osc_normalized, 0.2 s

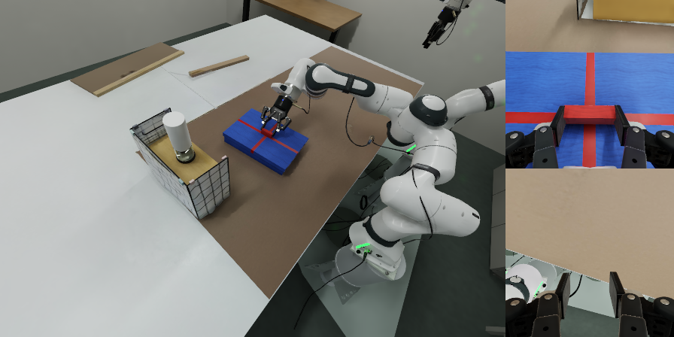R 311 -571 328, 0 0 -100, 34 -94 0, 40. L 605 387 82, -11 76 -64, 99 14 -1, 57. Camera 264 981 717, 32 -49 -81, -74 -66 11

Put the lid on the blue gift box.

[0.000, 0.000, 0.000, 0.000, 0.000, 0.000, 0.08, 0.002, 0.000, -0.038, 0.000, 0.000, 0.000, 0.61]
